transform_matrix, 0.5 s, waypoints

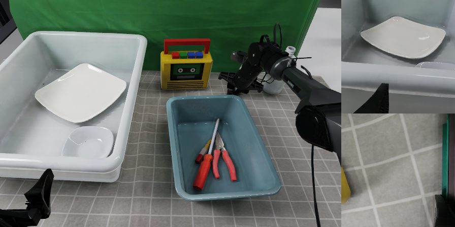R 584 -195 17, 34 7 -94, -24 -96 -16, 22. L 182 298 159, 97 1 -24, 2 -100 4, 100. Camera 18 42 516, 67 -2 -74, 0 -100 4
right matrix: 0.909 -0.237 0.342 0.584 -0.276 -0.959 0.070 -0.195 0.311 -0.158 -0.937 0.017; gripper: 0.022
left matrix: 0.244 0.021 0.970 0.182 0.045 -0.999 0.010 0.298 0.969 0.041 -0.244 0.159; gripper: 0.100

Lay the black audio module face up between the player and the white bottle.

right matrix: 0.906 -0.243 0.346 0.587 -0.283 -0.956 0.070 -0.198 0.314 -0.161 -0.936 0.012; gripper: 0.000
